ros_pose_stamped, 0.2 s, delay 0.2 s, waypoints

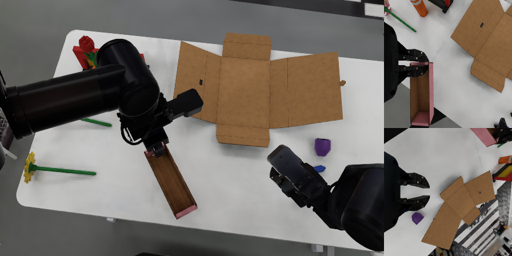R 394 -180 87, 53 16 -83, 69 -65 32, 24. L 401 152 96, -1 -1 -100, -83 -56 1, 8. Camera 141 28 926, 37 4 -93, 12 -99 0
right_pose: {position: {x: 0.3937, y: -0.1795, z: 0.0870}, orientation: {x: 0.861, y: 0.419, z: 0.286, w: 0.046}}
right_gripper: {position: 0.0237}
left_pose: {position: {x: 0.4011, y: 0.1521, z: 0.0956}, orientation: {x: 0.884, y: -0.467, z: -0.001, w: 0.006}}
left_gripper: {position: 0.0084}

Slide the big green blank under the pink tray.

right_pose: {position: {x: 0.4083, y: -0.1838, z: 0.0870}, orientation: {x: 0.774, y: 0.527, z: 0.346, w: 0.055}}
right_gripper: {position: 0.0239}
left_pose: {position: {x: 0.4172, y: 0.1440, z: 0.1156}, orientation: {x: 0.806, y: -0.591, z: -0.003, w: -0.001}}
left_gripper: {position: 0.0000}
